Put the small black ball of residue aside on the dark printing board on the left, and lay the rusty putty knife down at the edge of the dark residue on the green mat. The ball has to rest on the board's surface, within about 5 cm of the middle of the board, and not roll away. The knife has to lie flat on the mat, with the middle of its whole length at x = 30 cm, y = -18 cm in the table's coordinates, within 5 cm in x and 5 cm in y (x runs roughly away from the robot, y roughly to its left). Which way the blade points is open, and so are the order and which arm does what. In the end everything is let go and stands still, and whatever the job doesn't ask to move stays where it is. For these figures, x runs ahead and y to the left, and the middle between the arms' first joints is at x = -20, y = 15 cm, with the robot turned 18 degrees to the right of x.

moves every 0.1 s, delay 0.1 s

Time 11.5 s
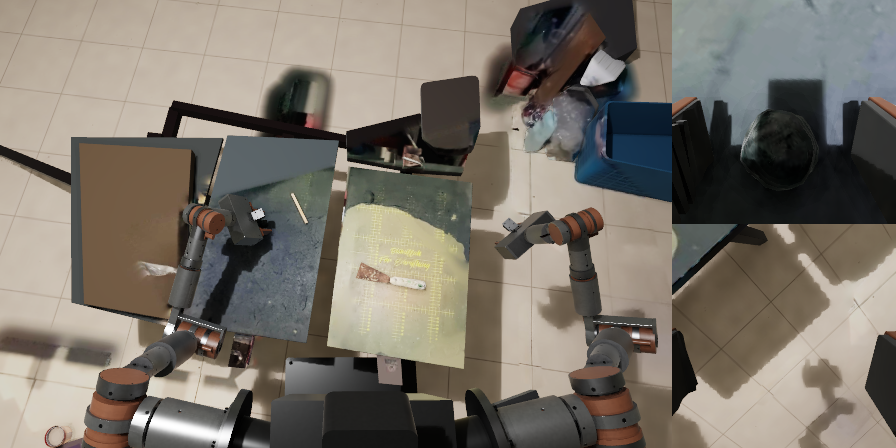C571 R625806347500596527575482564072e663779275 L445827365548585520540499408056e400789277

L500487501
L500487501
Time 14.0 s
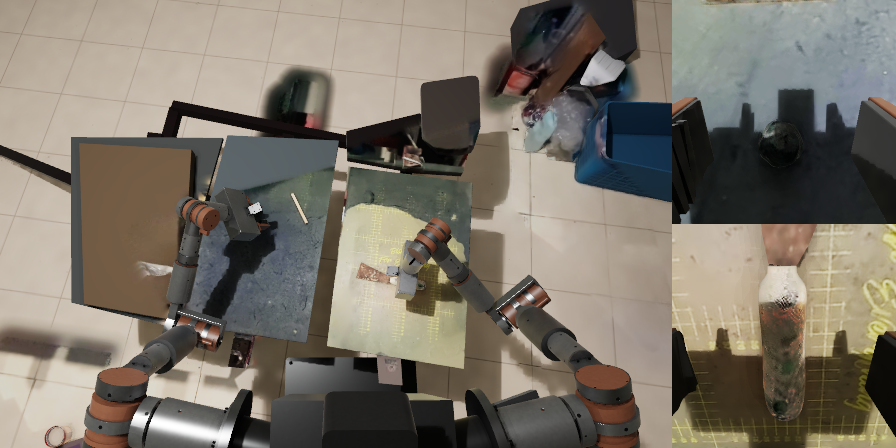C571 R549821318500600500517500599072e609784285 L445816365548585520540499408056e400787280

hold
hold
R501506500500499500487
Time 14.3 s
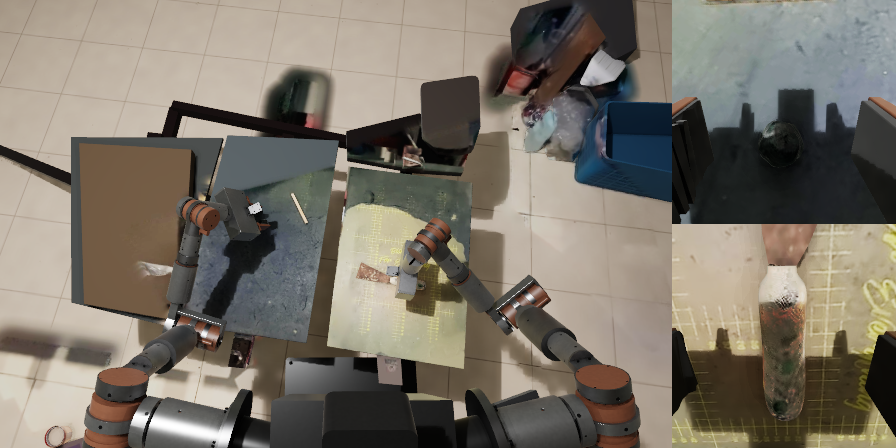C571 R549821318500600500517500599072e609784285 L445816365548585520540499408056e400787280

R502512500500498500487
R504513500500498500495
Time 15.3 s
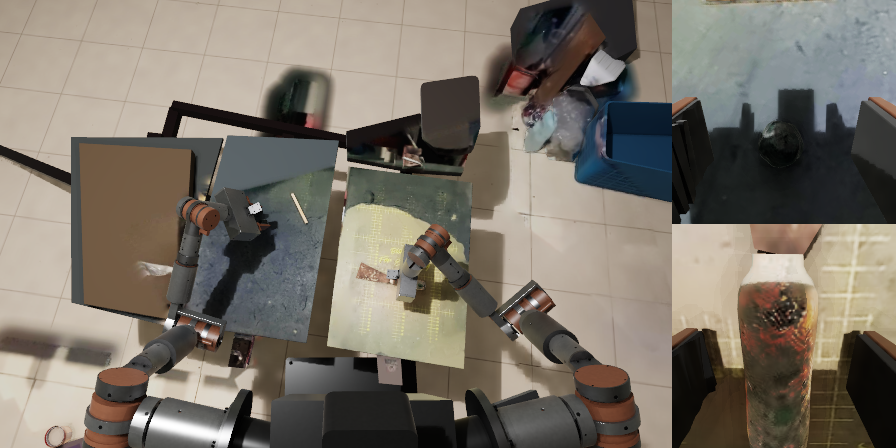C571 R550831318500600500514500599056e613786282 L445816365548585520540499408056e400787280

R500502500499500500460
R500501500500500500460
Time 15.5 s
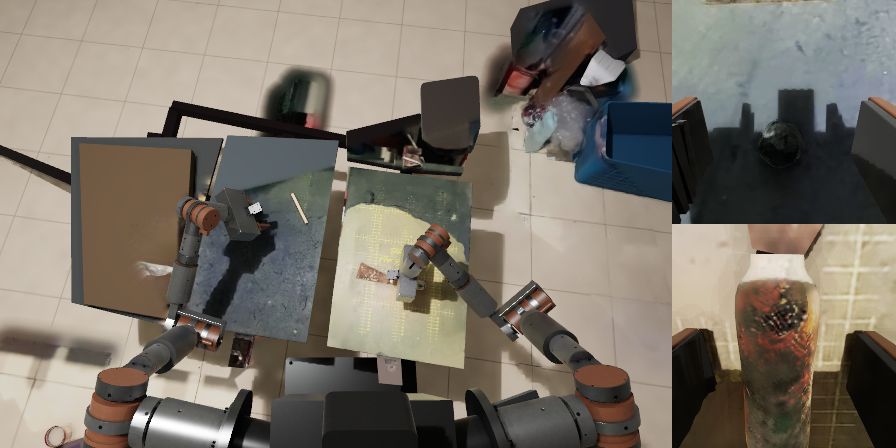C571 R551832318500600500514500599032e613786281 L445816365548585520540499408056e400787280

R500500500500500500466
R500500500500500500472
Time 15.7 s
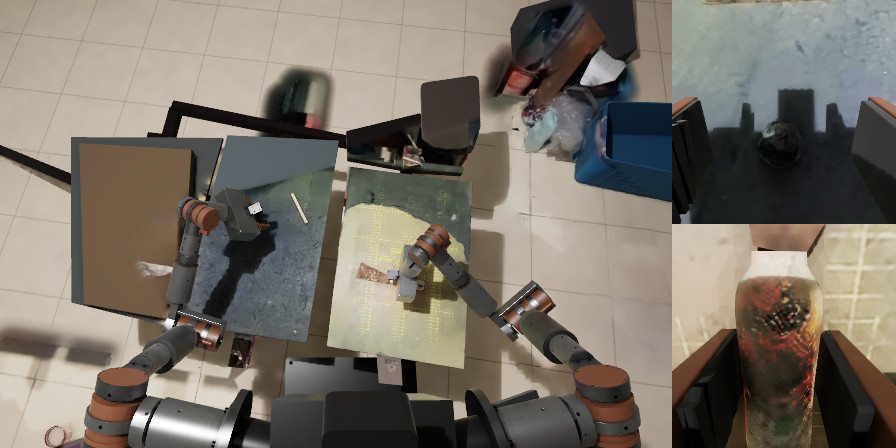C571 R551832318500600500514500599029e613786281 L445816365548585520540499408056e400787280

R500500500500500500472
R500500500500500500472
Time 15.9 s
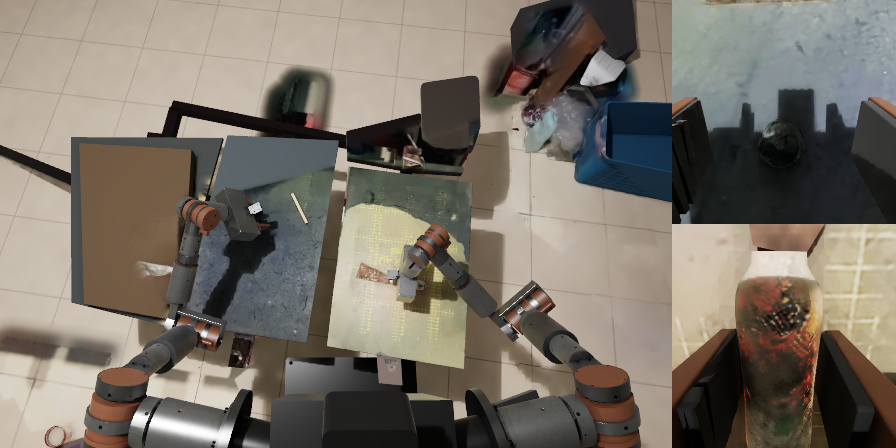C571 R551832318500600500514500599029e613786281 L445816365548585520540499408056e400787280

R500494501
R500488500
R500487500
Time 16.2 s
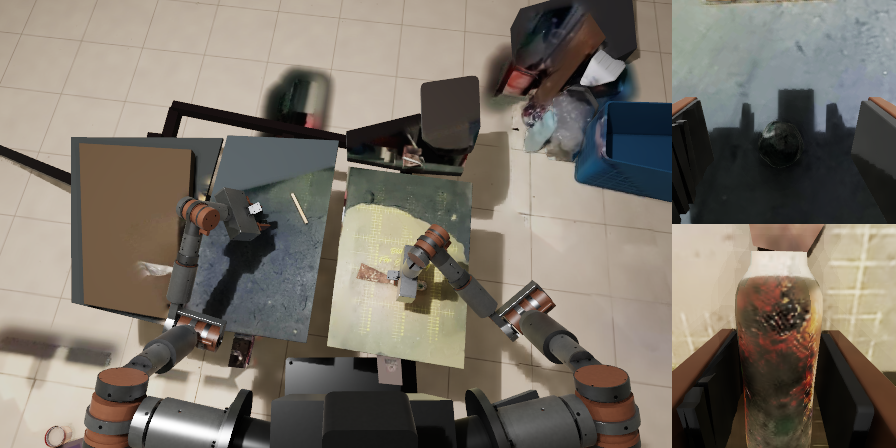C571 R551830318500600500514500599029e613786282 L445816365548585520540499408056e400787280

R500486500
R499486501
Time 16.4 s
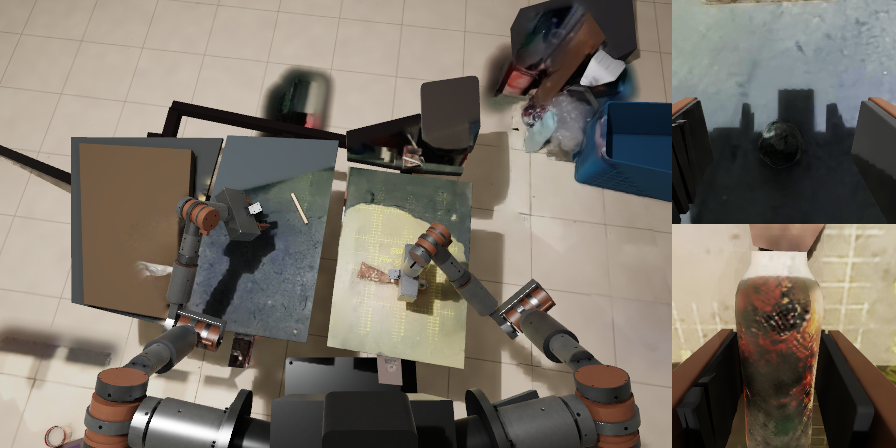C571 R551827318500600500514500599029e612785283 L445816365548585520540499408056e400787280

R499490501
R500496501
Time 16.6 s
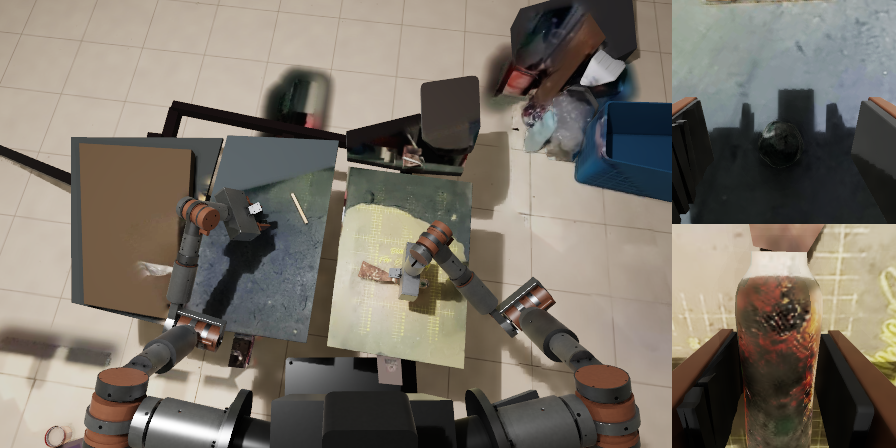C571 R552825318501600500514500599029e612785284 L445816365548585520540499408056e400787280

hold
hold
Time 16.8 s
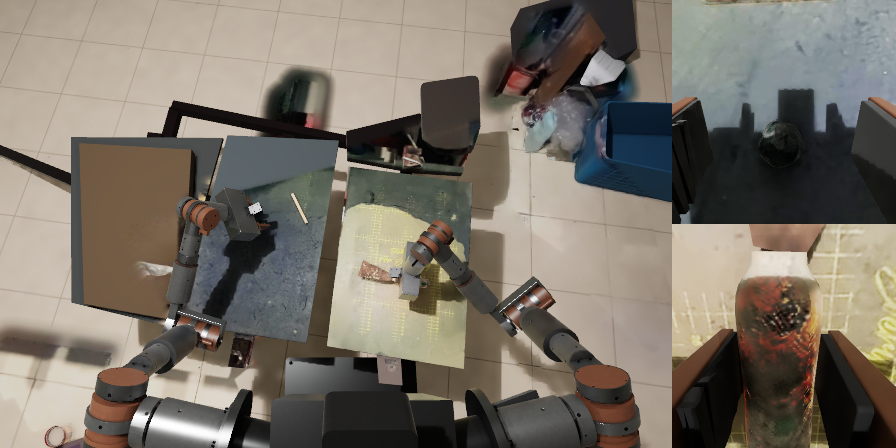C571 R552825318501600500514500599029e612784284 L445816365548585520540499408056e400787280

hold
R499499508e497498502
R499498529502502500490e491495507
R500496553504505501490e484490513
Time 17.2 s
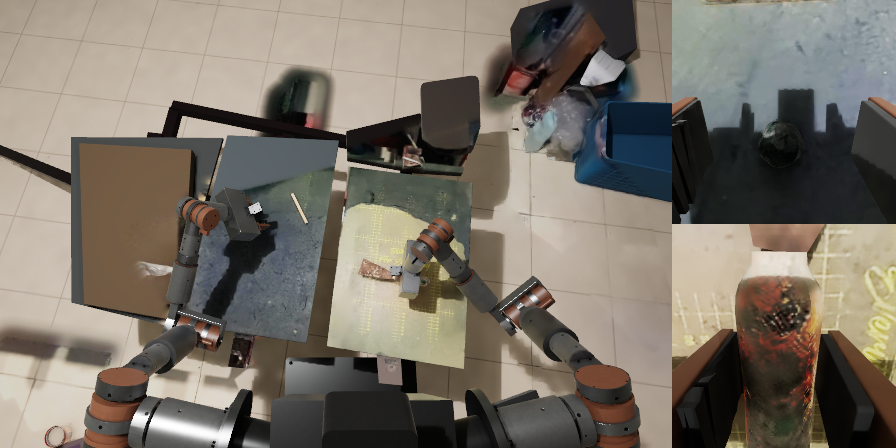C571 R552825324501600501515499599029e610783286 L445816365548585520540499408056e400787280

R504494569504506501490e478485517
R509493576503505500490e473480521
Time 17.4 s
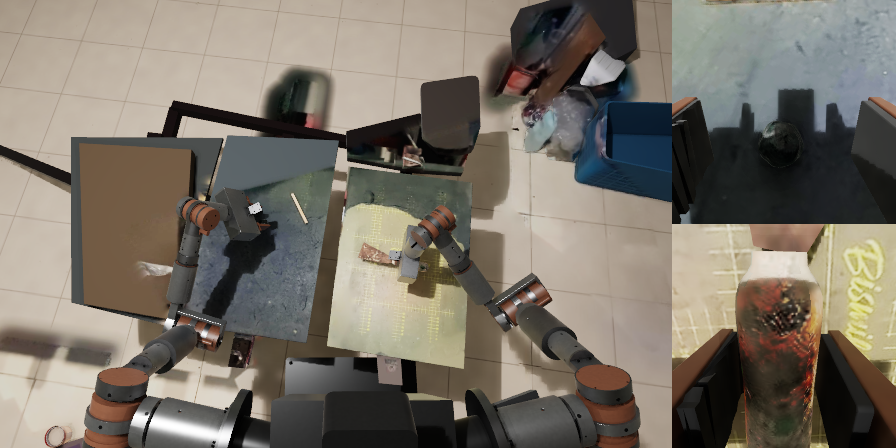C571 R553824339500600505520496598029e606780289 L445816365548585520540499408056e400787280

R513495573502504499490e471476523
R514496564500502500490e470473522
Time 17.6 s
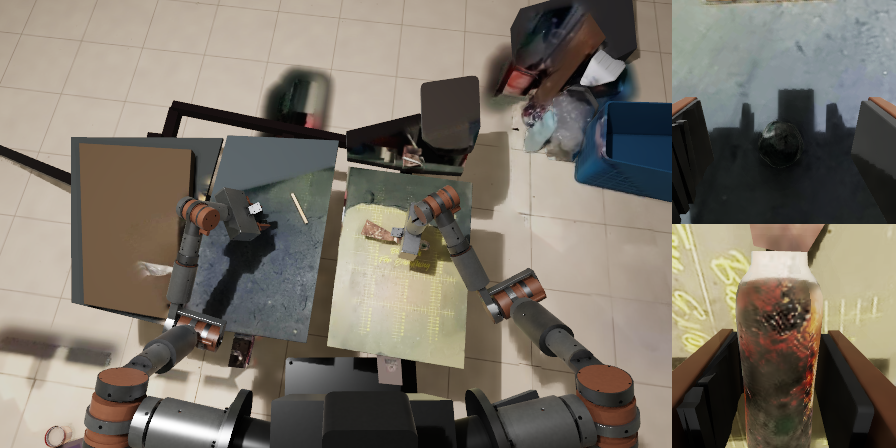C571 R556823356501600507522493597029e600776294 L445816365548585520540499408056e400787280

R513500550498499500490e471472520
R508503536496497500490e474473518
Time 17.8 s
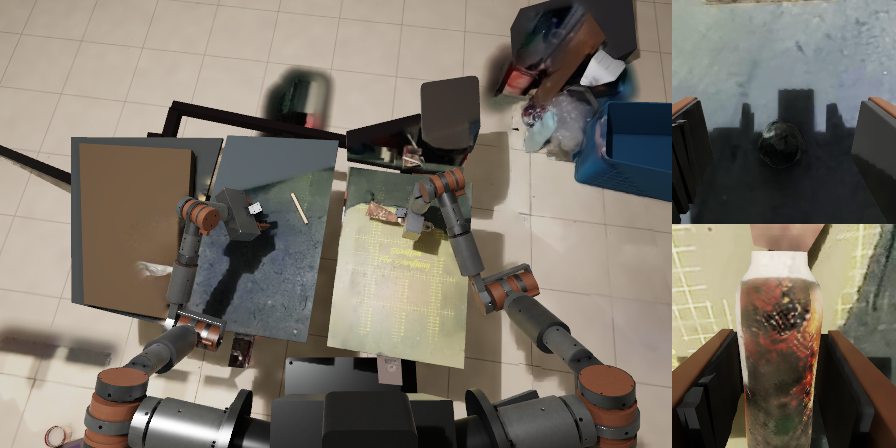C571 R559823367501600505521495598029e594770298 L445816365548585520540499408056e400787280

R503504523495495501490e478475515
R501505512496495501490e485481510
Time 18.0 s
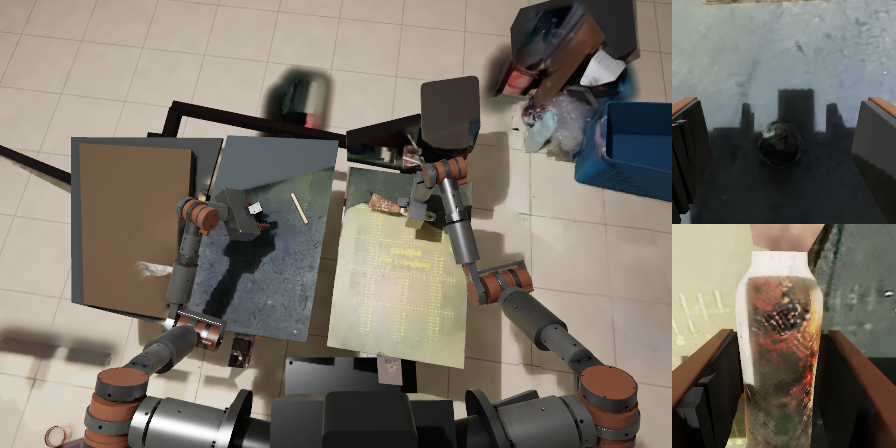C571 R560824373501600502517498598029e589765301 L445816365548585520540499408056e400787280

R498503505498497501490e491489505
R498501501e497496502
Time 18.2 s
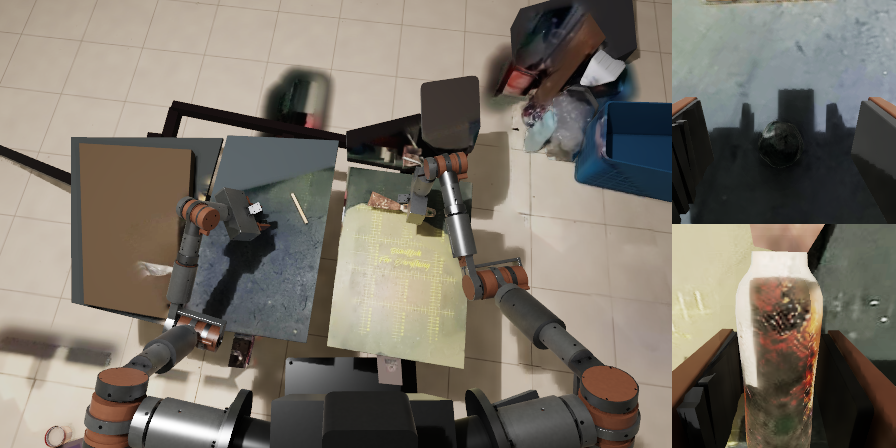C571 R560825374500600500515500599029e587763302 L445816365548585520540499408056e400787280

hold
hold
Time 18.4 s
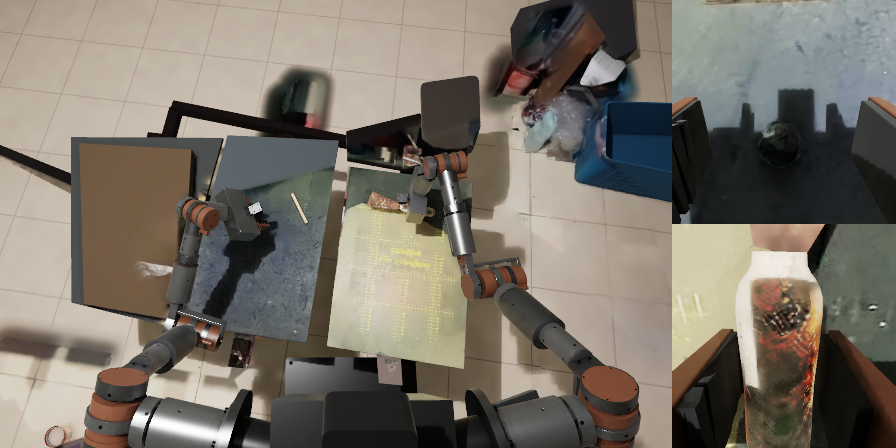C571 R559825374500600500515500599029e586762303 L445816365548585520540499408056e400787280

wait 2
R500506500
R500512500
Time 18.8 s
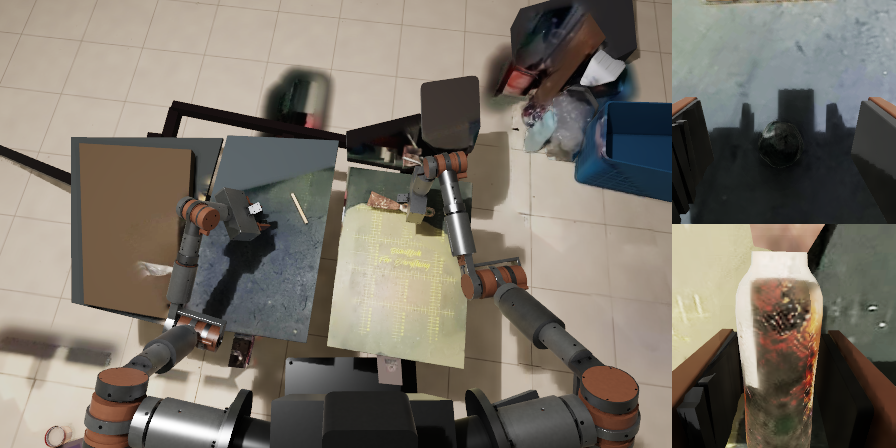C571 R559825375500600500515500599029e586762303 L445816365548585520540499408056e400787280

R501509500
R501509500
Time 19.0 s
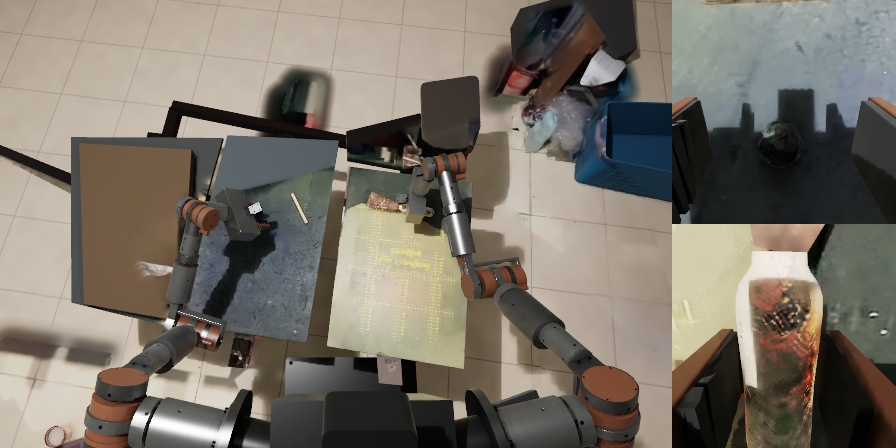C571 R559828374500600500514500599029e586762303 L445816365548585520540499408056e400787280

R500513500
R500509499
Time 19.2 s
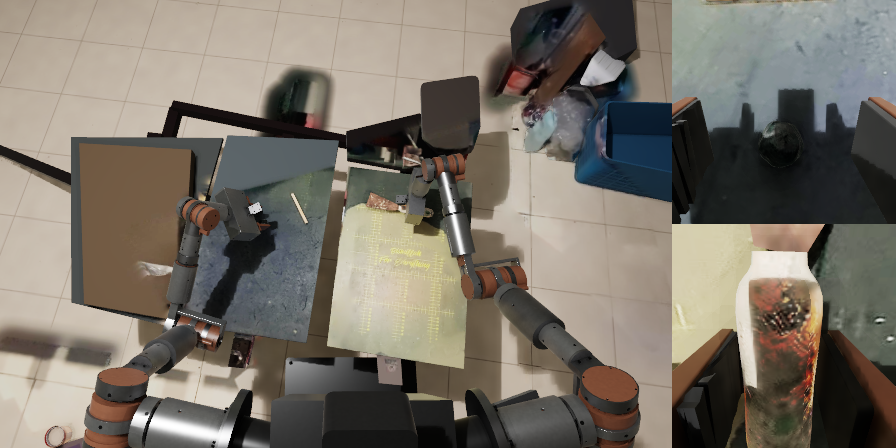C571 R559830375500600500514500599029e586763302 L445816365548585520540499408056e400787280

R500505499
R500504500e506500503
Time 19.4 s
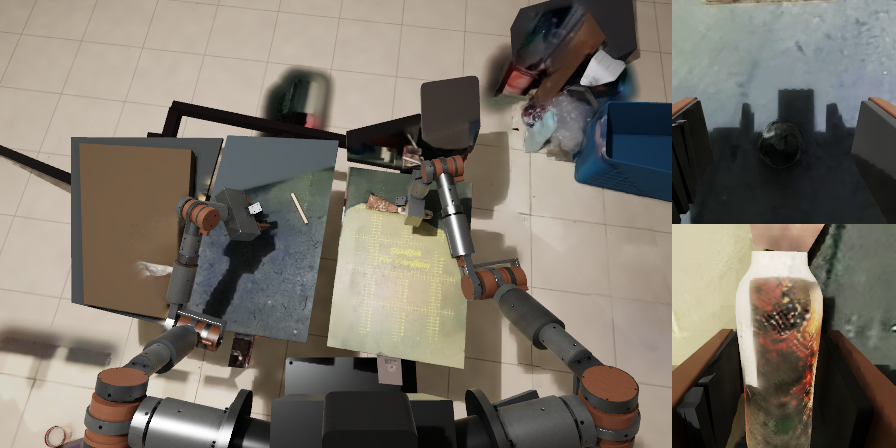C571 R559831375500600500514500599029e587763302 L445816365548585520540499408056e400787280

R500502499500500500524e506500503
R502501500500500499524
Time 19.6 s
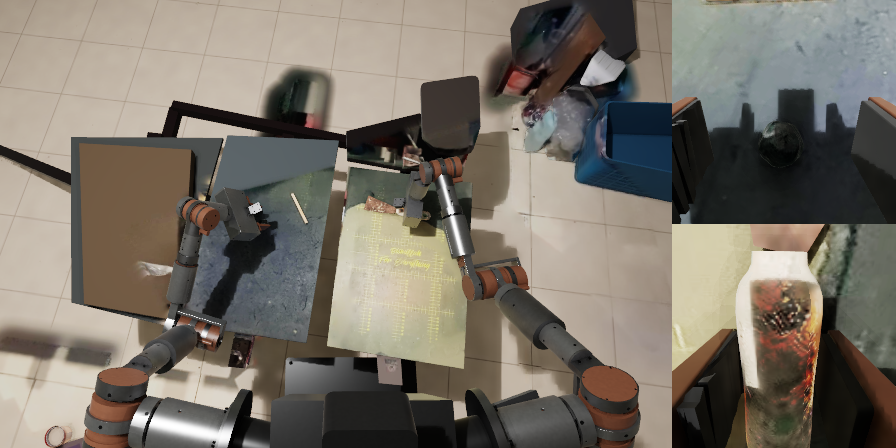C571 R558832374499600500514500599037e587763302 L445816365548585520540499408056e400787280

R501500500500500499515
hold
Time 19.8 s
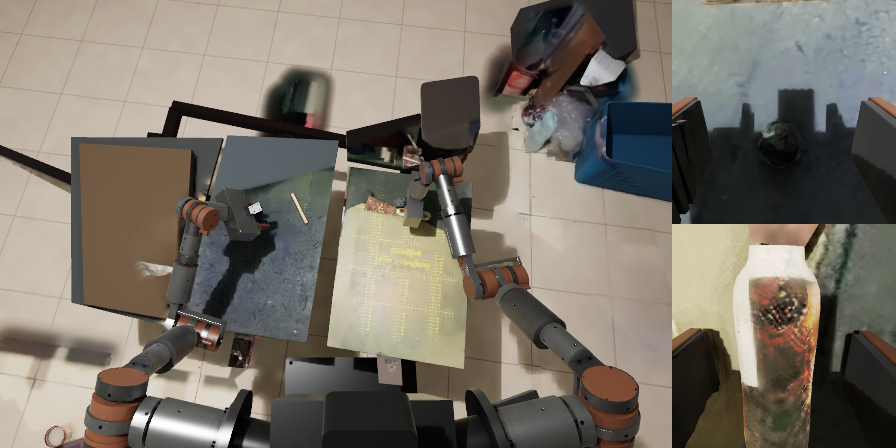C571 R558832374500600500514500599053e588763302 L445816365548585520540499408056e400787280

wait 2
R500495500
R500488500
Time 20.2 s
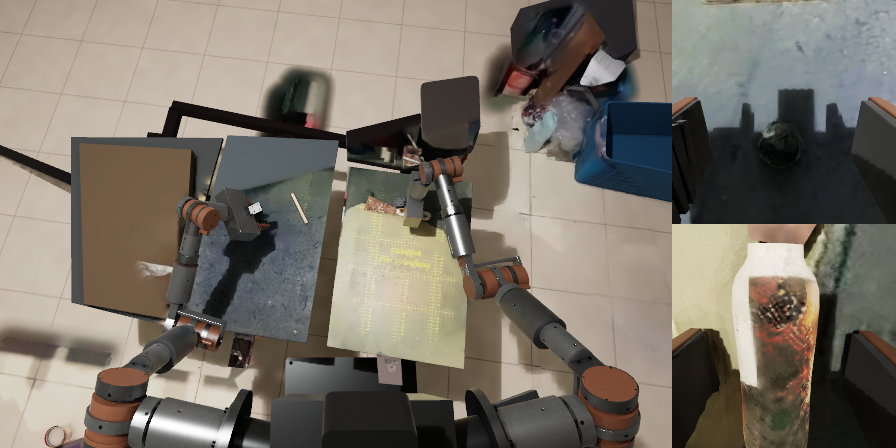C571 R558831374500600500514500599053e588763303 L445816365548585520540499408056e400787280

R500486501
R500486501
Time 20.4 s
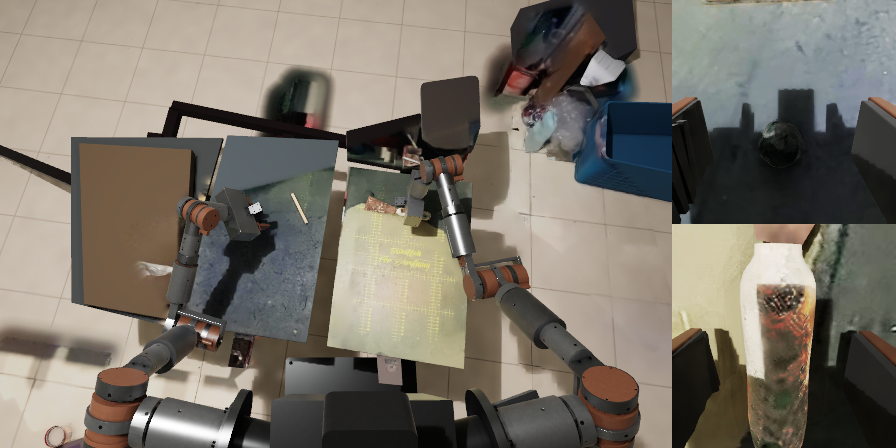C571 R558828374500600500514500599053e587762303 L445816365548585520540499408056e400787280

R500487500
R500487501
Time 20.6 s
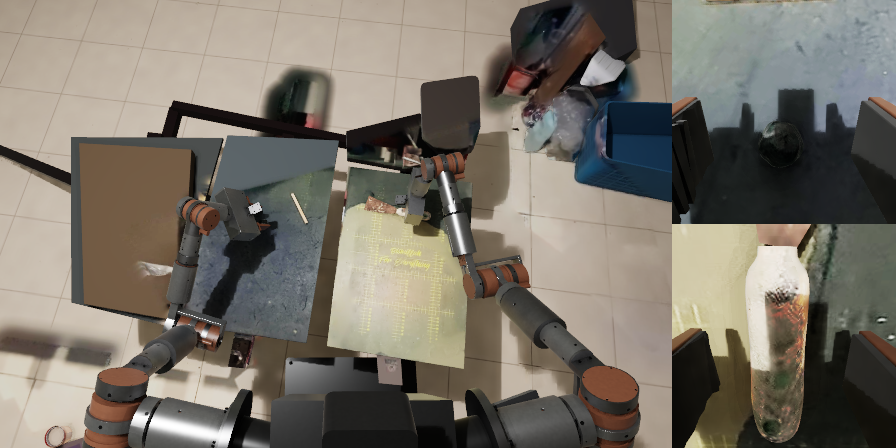C571 R558825374500600500514500599053e587762303 L445816365548585520540499408056e400787280

R500486500
R499486500
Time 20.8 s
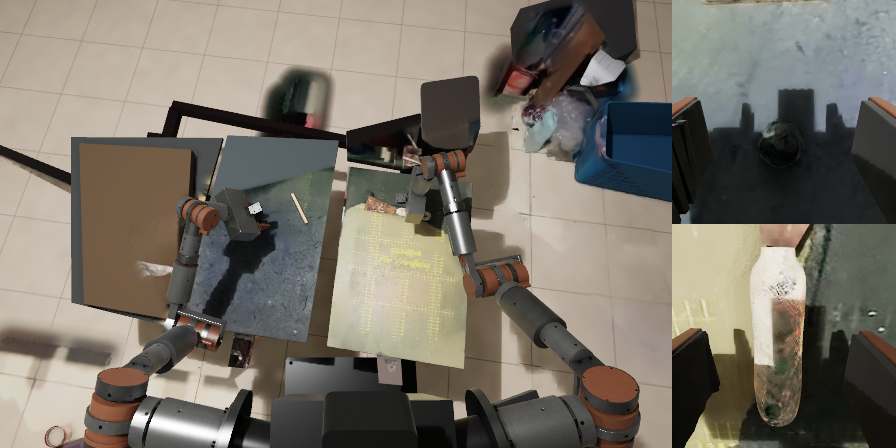C571 R559822374500600500514500599053e587762304 L445816365548585520540499408056e400787280

R499487501e505496505
R500487501e506496505
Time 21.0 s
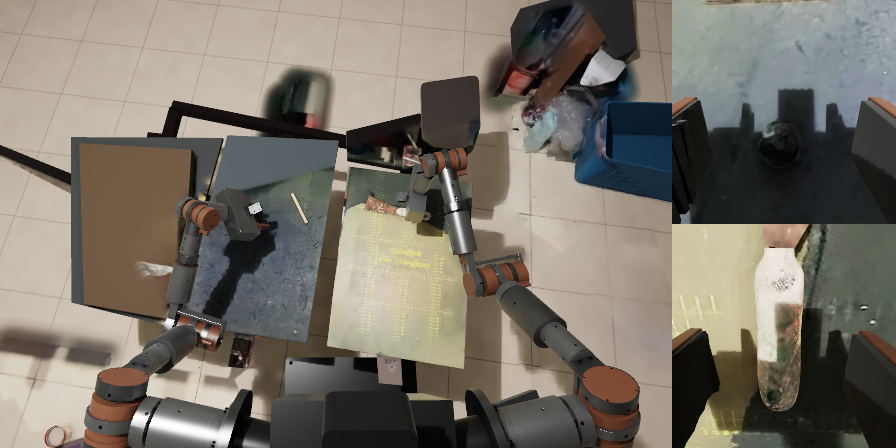C571 R557820374499600500514500599053e588761304 L445816365548585520540499408056e400787280

R501493501
hold
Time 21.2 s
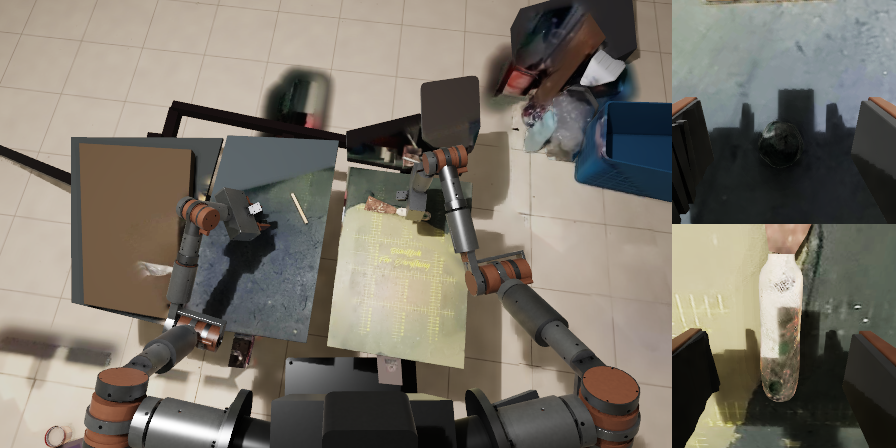C571 R558818374500600500514500599053e588760305 L445816365548585520540499408056e400787280

hold
hold
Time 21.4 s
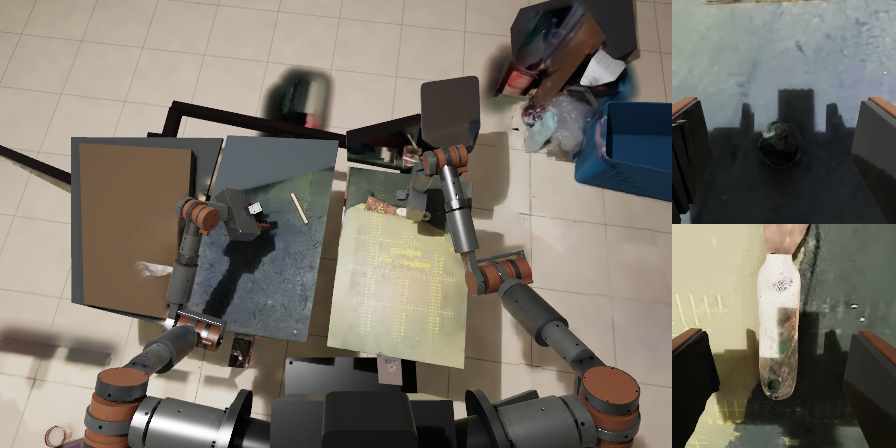C571 R558818374500600500514500599053e588760305 L445816365548585520540499408056e400787280

hold
hold
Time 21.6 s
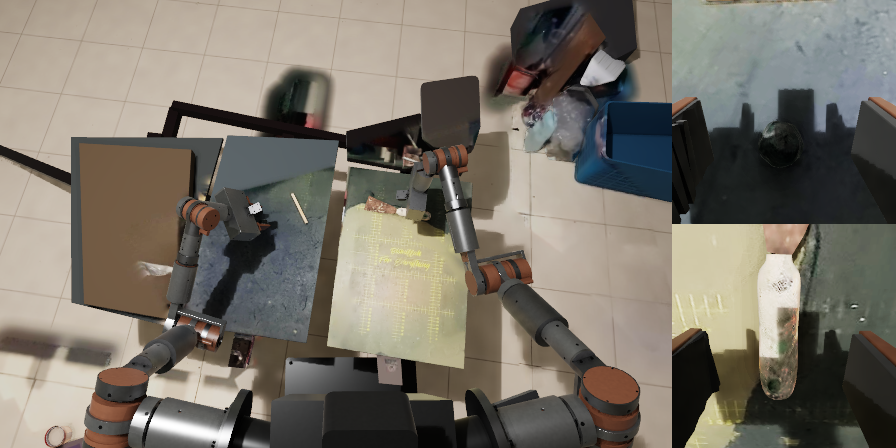C571 R558818374500600500514500599053e588760305 L445816365548585520540499408056e400787280

hold
hold
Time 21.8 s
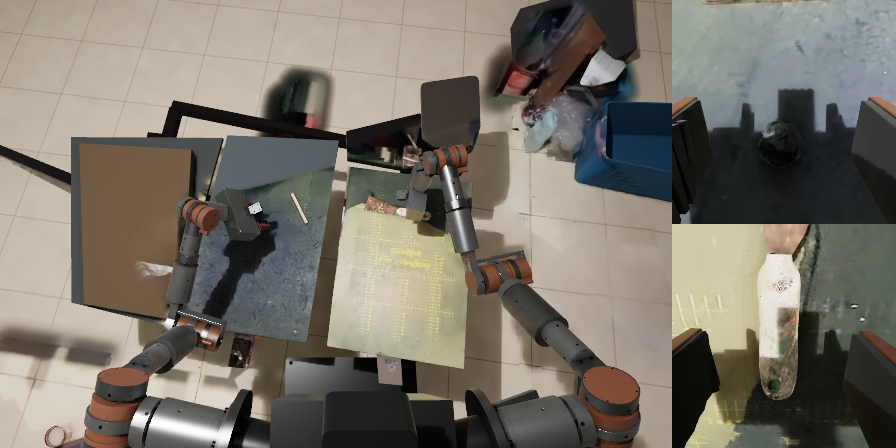C571 R558818374500600500514500599053e588760305 L445816365548585520540499408056e400787280

hold
hold
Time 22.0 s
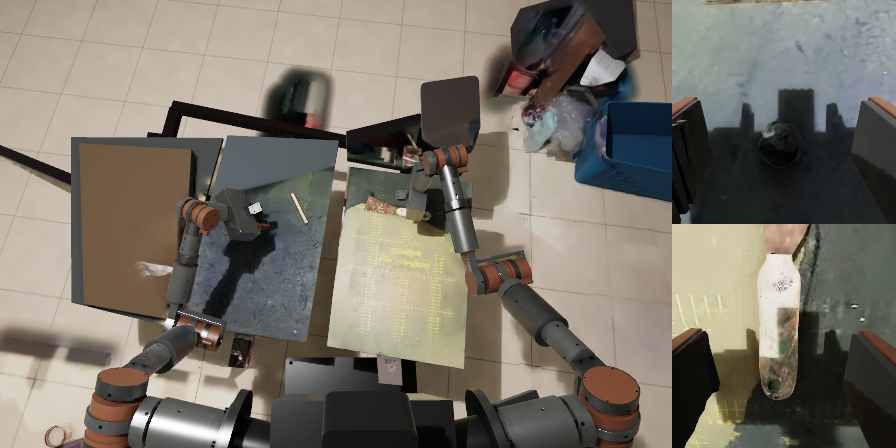C571 R558818374500600500514500599053e588760305 L445816365548585520540499408056e400787280

hold
hold
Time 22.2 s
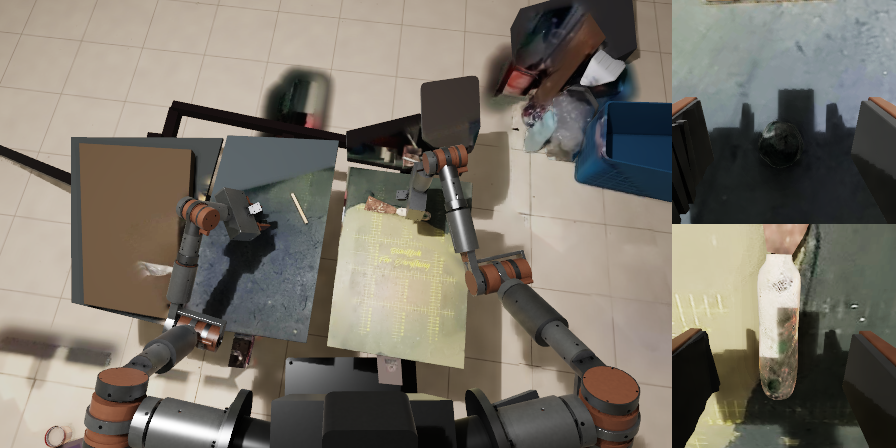C571 R558818374500600500514500599053e588760305 L445816365548585520540499408056e400787280

hold
hold
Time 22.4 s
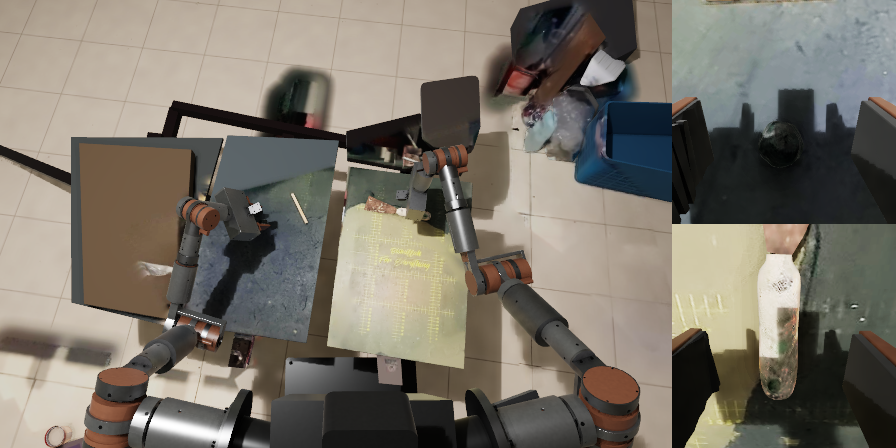C571 R558818374500600500514500599053e588760305 L445816365548585520540499408056e400787280

done
